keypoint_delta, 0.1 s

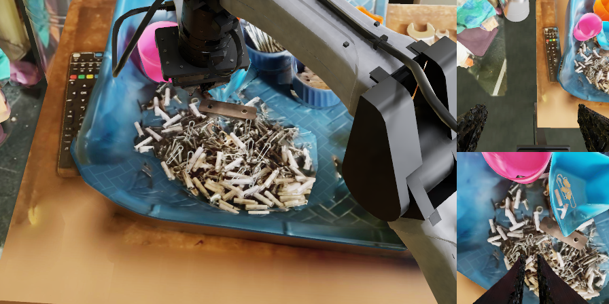R -43 612 501, -14 98 16, 97 10 24, 15. L -301 421 411, 2 90 45, 100 1 -6, 94. Camera 717, 0 84 55, 100 0 0

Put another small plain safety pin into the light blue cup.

R497481466512503495504501484 L500500500
